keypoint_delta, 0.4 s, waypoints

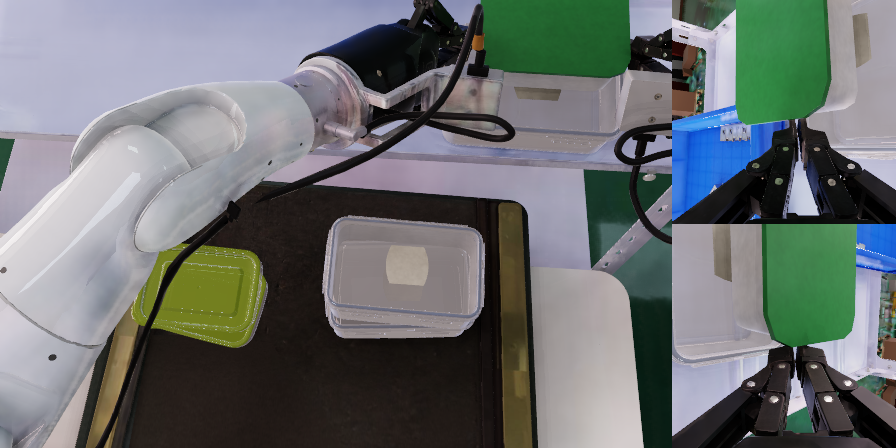R 293 630 454, -27 59 76, 3 -78 62, 0. L 136 637 471, 61 48 63, -4 81 -58, 0. Camera 1060, 0 92 39, 100 0 0

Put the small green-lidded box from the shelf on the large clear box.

R509520500498501498498501498 L510518498499501500499501500
